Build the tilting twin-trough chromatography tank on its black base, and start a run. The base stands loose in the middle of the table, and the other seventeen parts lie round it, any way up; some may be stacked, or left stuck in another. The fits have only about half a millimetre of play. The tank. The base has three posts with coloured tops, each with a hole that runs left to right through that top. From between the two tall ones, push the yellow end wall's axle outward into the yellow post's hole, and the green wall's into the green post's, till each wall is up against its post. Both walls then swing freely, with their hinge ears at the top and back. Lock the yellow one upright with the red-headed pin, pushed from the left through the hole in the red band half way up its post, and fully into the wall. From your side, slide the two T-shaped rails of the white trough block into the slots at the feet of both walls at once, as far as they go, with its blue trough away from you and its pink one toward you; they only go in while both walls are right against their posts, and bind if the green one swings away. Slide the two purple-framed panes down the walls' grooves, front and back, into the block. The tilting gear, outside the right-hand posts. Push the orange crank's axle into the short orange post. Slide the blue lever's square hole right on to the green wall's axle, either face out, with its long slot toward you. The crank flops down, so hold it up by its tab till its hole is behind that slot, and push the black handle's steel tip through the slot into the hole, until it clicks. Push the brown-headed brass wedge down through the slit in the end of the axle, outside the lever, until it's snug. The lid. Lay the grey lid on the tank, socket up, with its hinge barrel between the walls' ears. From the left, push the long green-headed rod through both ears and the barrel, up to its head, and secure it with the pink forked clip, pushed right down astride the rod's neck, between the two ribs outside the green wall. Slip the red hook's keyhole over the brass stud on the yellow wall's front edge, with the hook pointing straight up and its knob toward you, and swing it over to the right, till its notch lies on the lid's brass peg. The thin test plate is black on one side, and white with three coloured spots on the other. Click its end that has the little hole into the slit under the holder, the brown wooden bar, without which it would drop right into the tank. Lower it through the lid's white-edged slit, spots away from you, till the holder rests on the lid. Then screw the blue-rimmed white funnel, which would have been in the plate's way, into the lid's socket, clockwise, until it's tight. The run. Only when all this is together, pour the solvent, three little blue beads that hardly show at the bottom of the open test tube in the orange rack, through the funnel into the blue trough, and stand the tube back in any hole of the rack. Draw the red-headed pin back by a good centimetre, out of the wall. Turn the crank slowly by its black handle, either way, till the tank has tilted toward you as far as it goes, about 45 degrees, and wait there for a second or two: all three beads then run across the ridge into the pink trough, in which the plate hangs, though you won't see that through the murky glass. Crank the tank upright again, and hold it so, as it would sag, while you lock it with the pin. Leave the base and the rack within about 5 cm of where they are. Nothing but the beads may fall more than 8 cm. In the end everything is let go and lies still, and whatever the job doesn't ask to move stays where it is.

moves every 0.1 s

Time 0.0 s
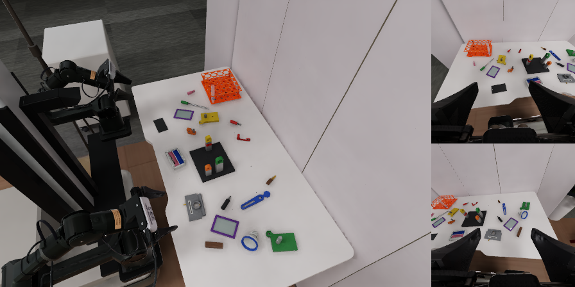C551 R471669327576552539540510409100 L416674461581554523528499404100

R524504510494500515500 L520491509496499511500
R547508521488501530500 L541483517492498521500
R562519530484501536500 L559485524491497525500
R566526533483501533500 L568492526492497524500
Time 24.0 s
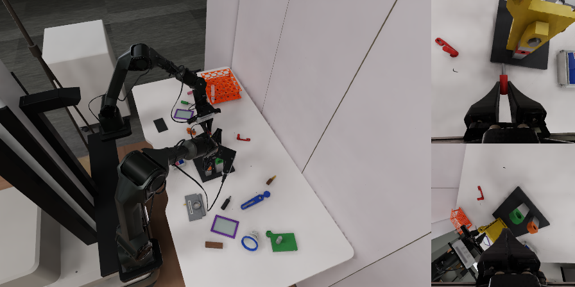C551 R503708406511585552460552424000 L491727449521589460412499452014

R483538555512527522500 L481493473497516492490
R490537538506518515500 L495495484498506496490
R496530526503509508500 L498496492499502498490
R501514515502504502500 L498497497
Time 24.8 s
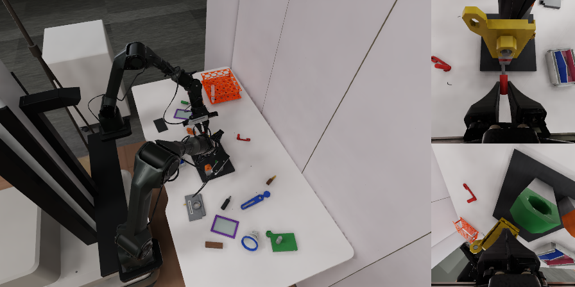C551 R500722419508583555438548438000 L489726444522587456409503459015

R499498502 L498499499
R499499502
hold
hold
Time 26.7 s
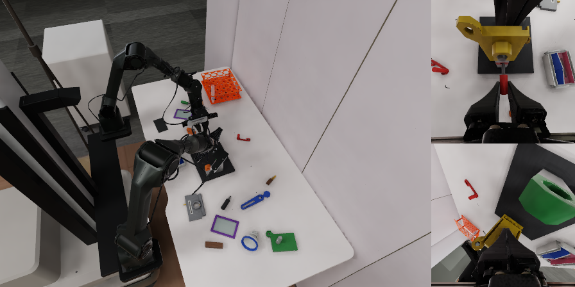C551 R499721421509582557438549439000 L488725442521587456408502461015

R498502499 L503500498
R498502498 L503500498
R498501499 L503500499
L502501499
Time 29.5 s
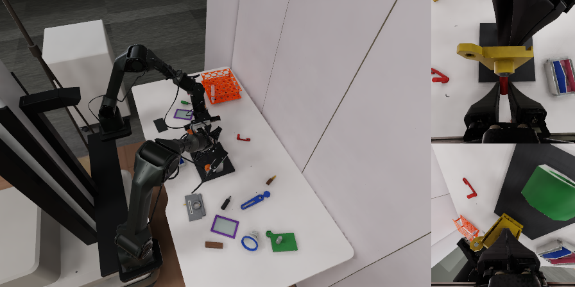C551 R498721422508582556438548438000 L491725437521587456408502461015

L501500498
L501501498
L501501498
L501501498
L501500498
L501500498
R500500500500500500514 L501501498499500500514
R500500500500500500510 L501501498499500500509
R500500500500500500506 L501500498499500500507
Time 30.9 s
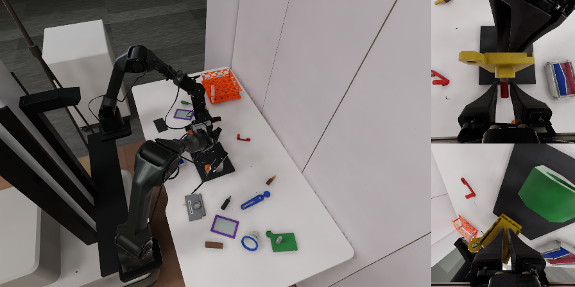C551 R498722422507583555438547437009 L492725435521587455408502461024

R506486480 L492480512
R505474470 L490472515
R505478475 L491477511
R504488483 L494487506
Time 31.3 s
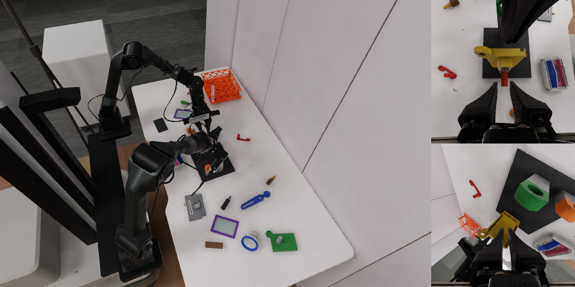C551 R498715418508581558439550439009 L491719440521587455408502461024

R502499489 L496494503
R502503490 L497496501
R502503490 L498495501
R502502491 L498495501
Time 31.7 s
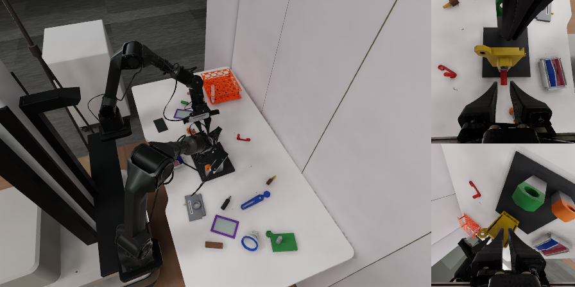C551 R498715416508582557439549438009 L490718440521587455408502461024

R502501493 L498496501
R501500496 L499497500
R501500498
hold
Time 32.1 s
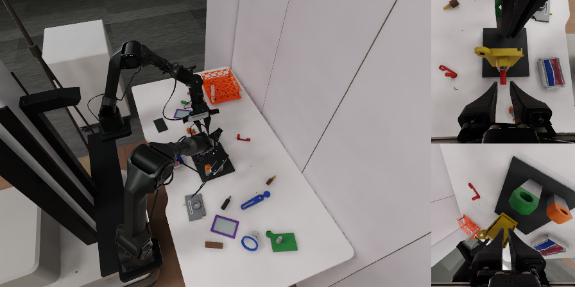C551 R499715415508582556438549438009 L490717440521587455408502461024

hold
hold
hold
R522487492499496492522
R543473484499492485522
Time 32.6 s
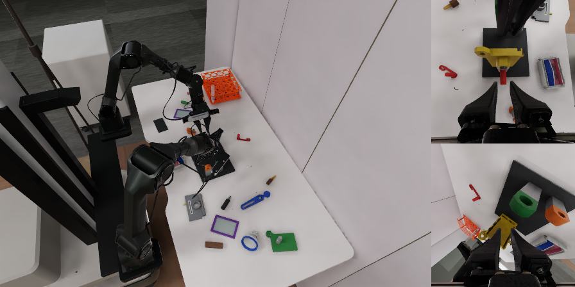C551 R501714413509583556441549437024 L490717440521587455408502461024

R561467472496489480512
R568467466494487477500
R565475457490487479500
R562483452487487480500
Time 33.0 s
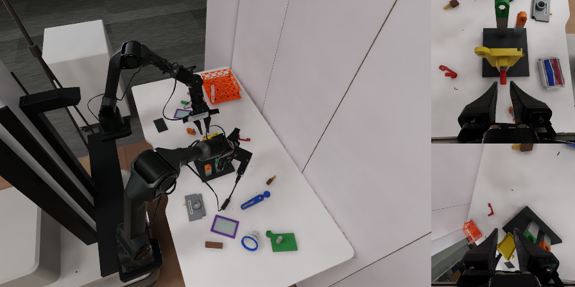C551 R523704401521583552461555427031 L490717440521587455408502461024

R558489446485487483500
R555492442483487484500
R551497438482488487500
R547503435481488489500
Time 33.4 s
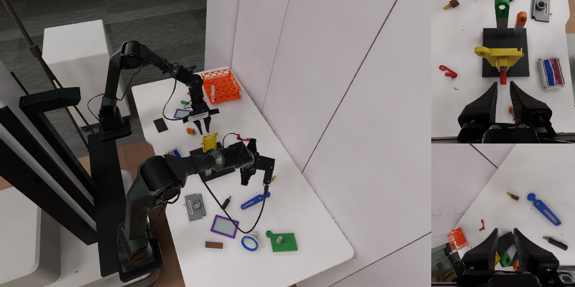C551 R541701382529587540479546414031 L490717440521587455408502461024

R542509432480489492500
R538514430479489495500
R532518428479489498500
R528520427479489500500
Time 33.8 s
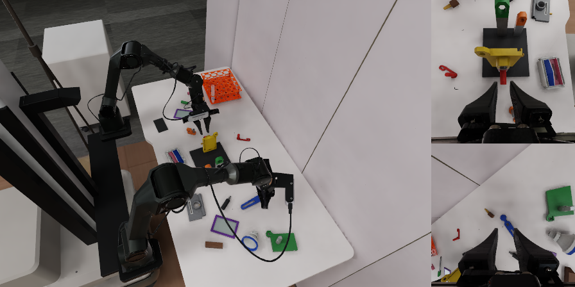C551 R553704358530593523491527404031 L490717440521587455408502461024

R522523426479489503500
R517525425480490505500
R510530426481490508500
R505534427482490510500
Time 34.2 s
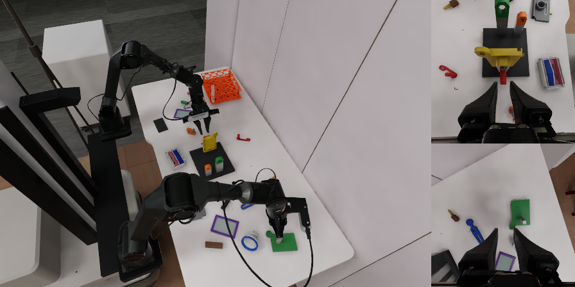C551 R558712334522597505500506400031 L490717440521587455408502461024

R502525452488493508500
R502514477494495504500
R503505495498498501500
R504501503
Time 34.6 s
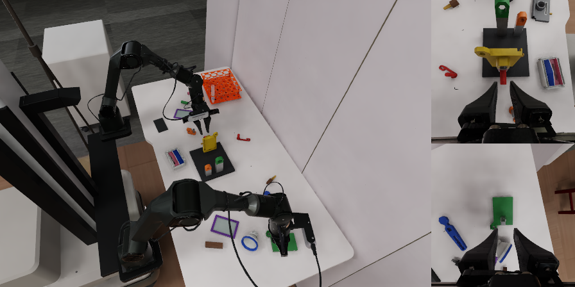C551 R558717324516599499503498400031 L490717440521587455408502461024

R503502503
R503502503
R502502503
R501501502
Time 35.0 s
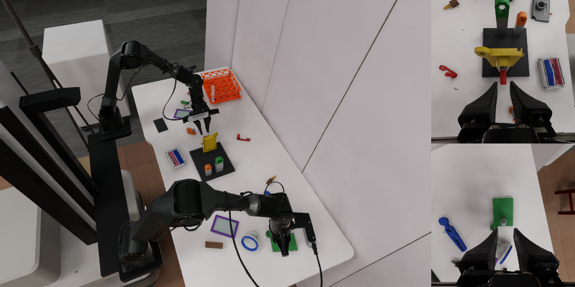C551 R558717324517599499504498400031 L490717440521587455408502461024

hold
hold
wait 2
R502508502
R504515503
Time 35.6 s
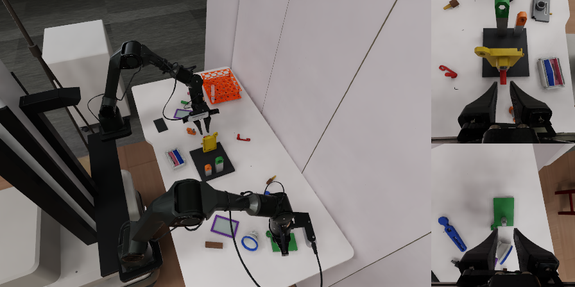C551 R558718324516599498504498400031 L490717440521587455408502461024

R505518503
R507516502501500499500
R507512502
R506507502
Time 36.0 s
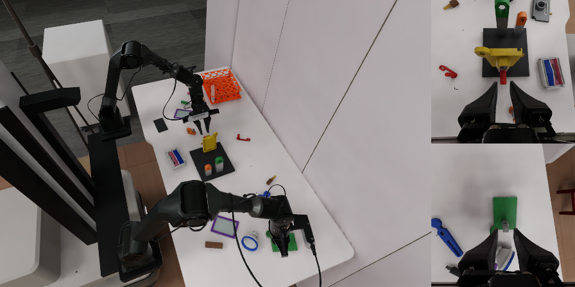C551 R559723325514599498505498400031 L490717440521587455408502461024

R506505501
R506505501
R506507501
R506508501
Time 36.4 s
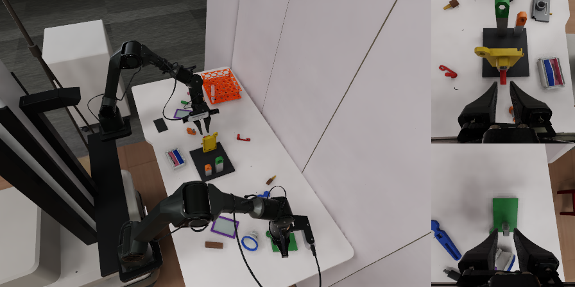C551 R559725325515599498505498400031 L490717440521587455408502461024

R505506500
R504503500
R504501500
R503500500
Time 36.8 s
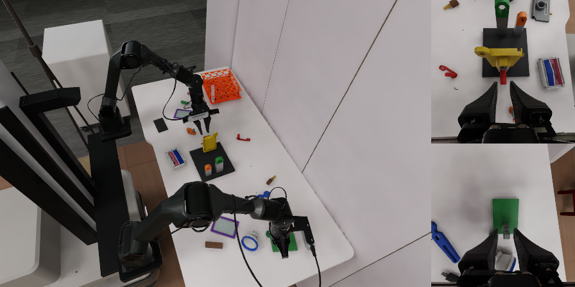C551 R560727325515599498505498400031 L490717440521587455408502461024

R503500500
R502500500
hold
hold
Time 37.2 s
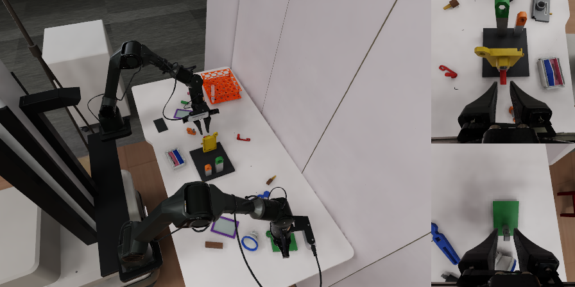C551 R561727325517599499505498400031 L490717440521587455408502461024

R499500500500500500469
R499500500500500500469
R499500500500500500483
R499500500500500500490
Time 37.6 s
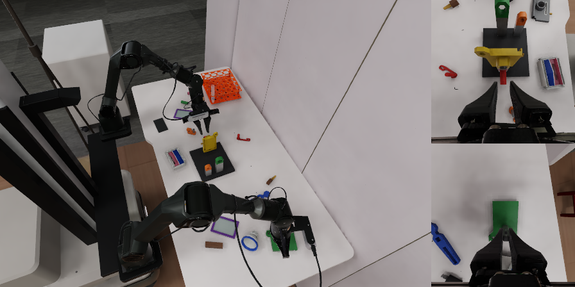C551 R561727325517599499505498400011 L490717440521587455408502461024

R499500500500500500490
R499500500500500500490
hold
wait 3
R499490501 L509474499501498493500
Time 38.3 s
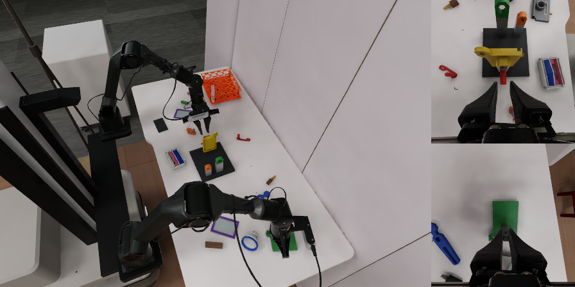C551 R561727325517599499505498400011 L490717440521587455408502461024

R498479501 L519448498503496486500
R488465516509507501490 L522437483501481489500
R480453531517514501490 L522439467499467495500
R469454547525521504490 L518451453492456502500
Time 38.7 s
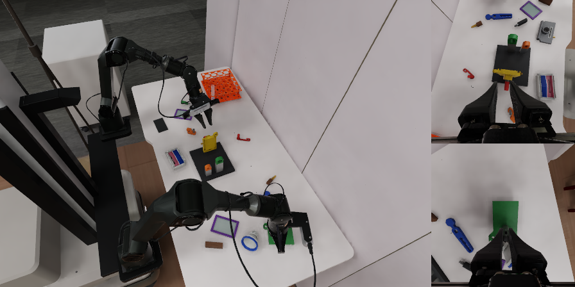C551 R556718330516599507497508400011 L494699433536585462419509443024

R460460556528524507490 L516459447487450504500
R452468560530525513490 L512464442481450503500
R448472560531525516490 L509464438476451501500
R446474558531526520490 L504465432470455501500
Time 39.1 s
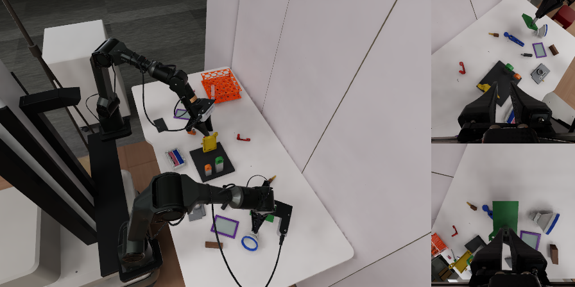C551 R543711345510595531470533410011 L496691416547583470454494411024

R444476557530527523490 L500467428466458501500
R445478554529527527490 L494484428466463505500
R445481551528527531490 L489500429467468508500
R448484546526527533490 L490532452481479511500
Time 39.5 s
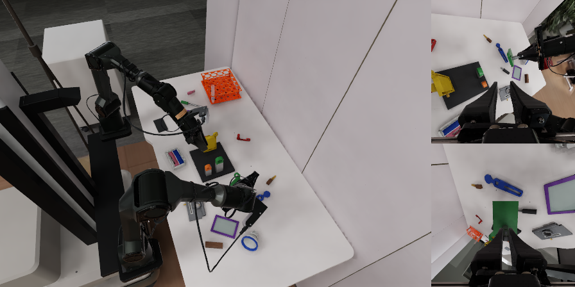C551 R524707361500582557434543438011 L493684393556575466498461408024

R450486542524527535490 L491561473495489514500
R454491536521526537490 L496552490502496510500
R456496532519525539490 L499529496502499504500
R472496521513516527490 L502507496
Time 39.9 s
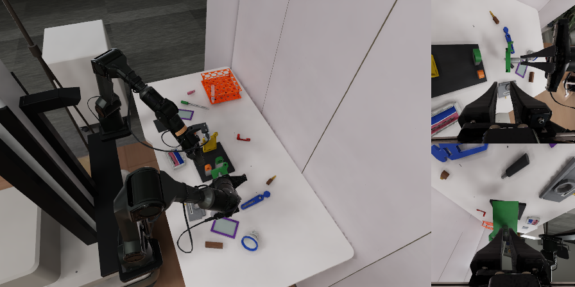C551 R506707373491564576405517475011 L489700388549582470515458410024

R486493513508508514490 L504499494499502497500
R496492507505502504490 L504499494500502497500
R497492505503500502490 L503499495
R497493505503499501490 L503500496
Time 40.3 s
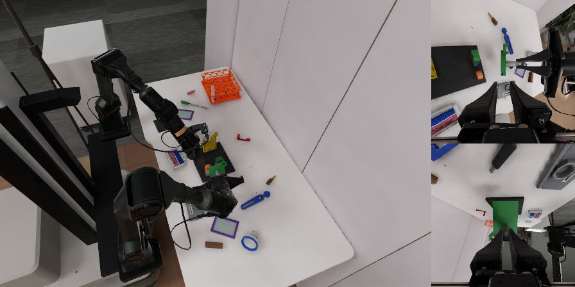C551 R504707374491561579403511481011 L490699387550581469513458410024

R497493505503498501490 L502500497
R498493504502498500490 L501500498
R499495503
R501496502
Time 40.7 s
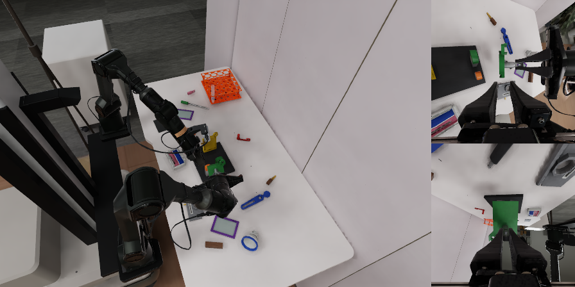C551 R503706375490560580403511479011 L490700386550581469512458410024

R501497501
hold
hold
hold
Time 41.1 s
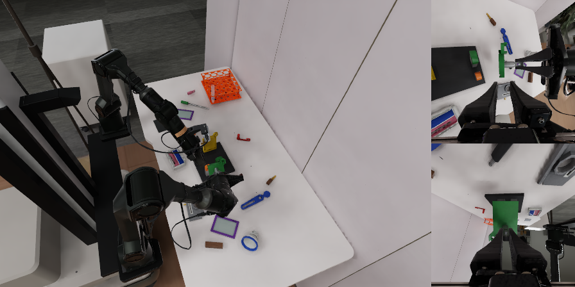C551 R503706376490559580403511479011 L490699386550581469512458410024

hold
L505508498
L509514496
L510515496
L510513498
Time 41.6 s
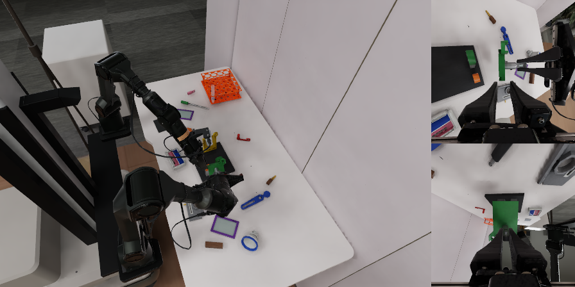C551 R503706376490559580403511479011 L492703385550581469512458410024

L509510499
L508509499
L507508500500499501500
L506506501
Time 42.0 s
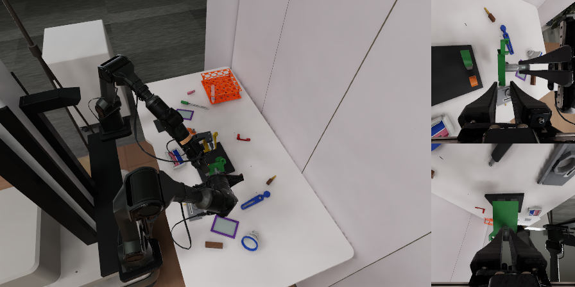C551 R503706376490559580403511479011 L494707383550581469512458410024

L506505501
L506506501
L505507500
L504505501
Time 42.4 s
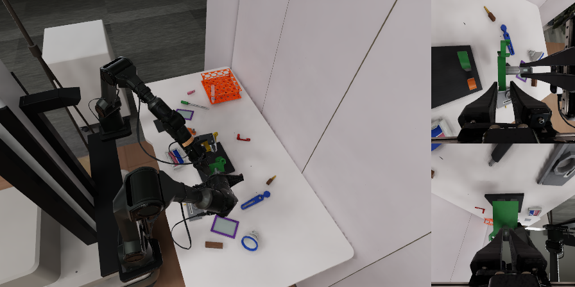C551 R503706376490559580403511479011 L495708383550581469512458410024

L503502502
L502500502
L502500502
L502500503
L502500502
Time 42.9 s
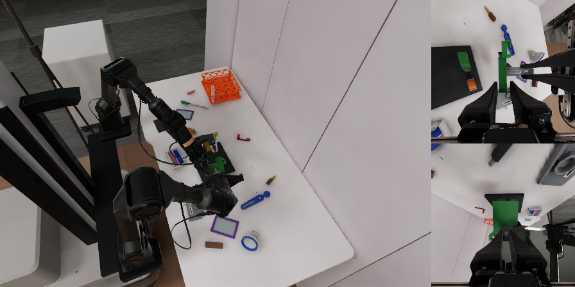C551 R503706376490559580403511479011 L496709383550581469512458410024

hold
hold
L500500500500500500476
L499500500500500500476
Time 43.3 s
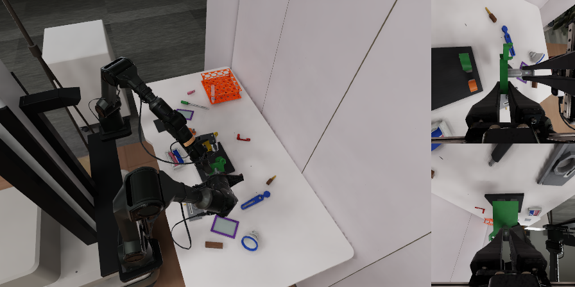C551 R503706376490559580403511479011 L496709383550581469513458410012

L499501500500500500488
L499501501500500500488
L499501501500500500488
hold
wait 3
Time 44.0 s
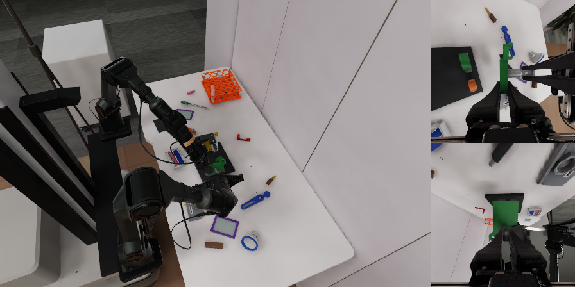C551 R503706376490560580403511479011 L496709383550581469513458410012

R500500500501500501514
R500500500501500501512
R500500500501500501509
L501498499
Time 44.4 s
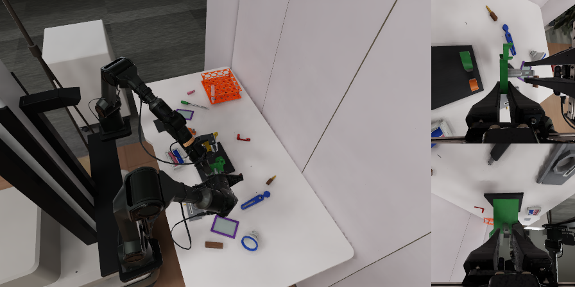C551 R503705376489559580403511479022 L496710384550581469513458410012

L502497499
L502497499
R501498494 L501497499
R502494488 L501498499
